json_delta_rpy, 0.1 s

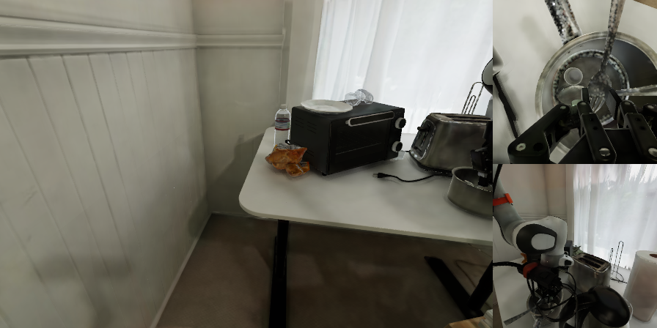R 349 -82 76, -20 9 -98, 9 99 7, 27. Camera -93 667 416, 88 -15 -45, -17 -98 -1

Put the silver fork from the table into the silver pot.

{"arm": {"grip": 0.17}}
